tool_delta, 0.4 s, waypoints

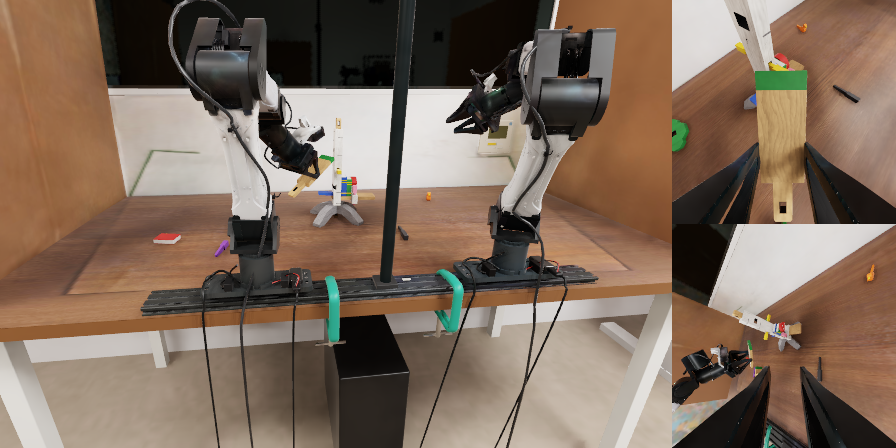R 291 81 904, -63 47 62, 69 70 18, 31. L -68 203 908, 46 68 57, 75 5 -66, 43. Camera 378, 0 36 93, 100 0 0

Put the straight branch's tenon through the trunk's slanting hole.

R500500500500500500501 L566531509485513531489
